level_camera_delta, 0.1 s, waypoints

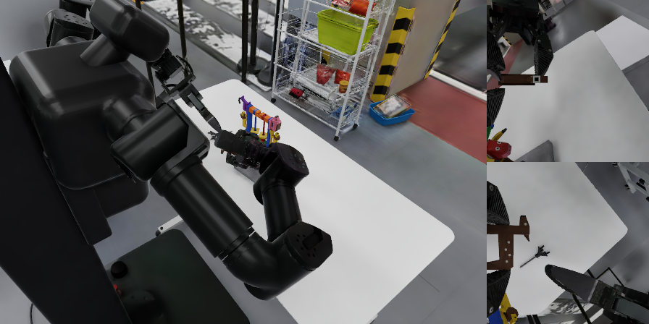R -26 731 846, -40 50 77, 38 -68 63, 49. L -70 697 888, 64 50 -58, 8 71 70, 20. Camera 924, 1 69 73, 100 -1 0

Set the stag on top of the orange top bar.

R500504498517522513458 L492510492506493480499
